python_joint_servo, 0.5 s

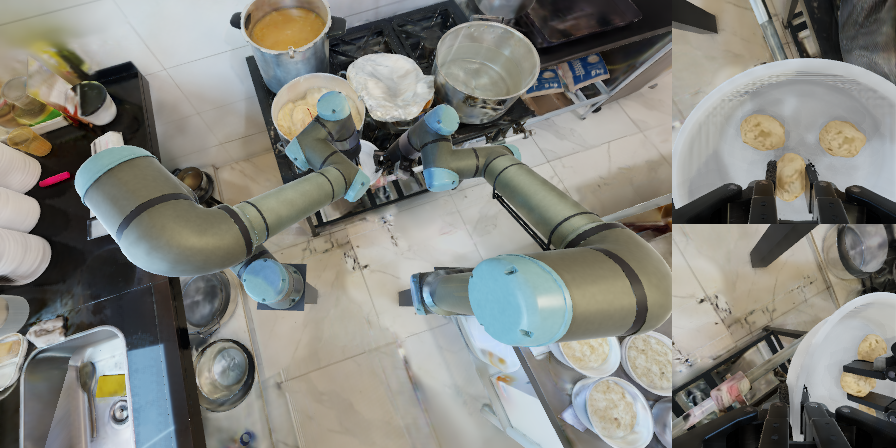R joints 97 -94 129 -133 -68 18, 388 -23 140, 7 39 -92, 14 91 40, 9. L joints 47 -91 125 -134 -101 50, 393 52 140, 0 -24 -97, 100 -7 2, 24. Camera -69 90 986, 29 3 -96, 3 -100 -3
right.servo_j([1.693, -1.639, 2.253, -2.315, -1.191, 0.316])
right.gripper.move(0.009)
left.servo_j([0.816, -1.590, 2.176, -2.331, -1.758, 0.881])
left.gripper.move(0.024)

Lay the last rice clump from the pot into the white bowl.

left.servo_j([0.815, -1.581, 2.182, -2.346, -1.757, 0.880])
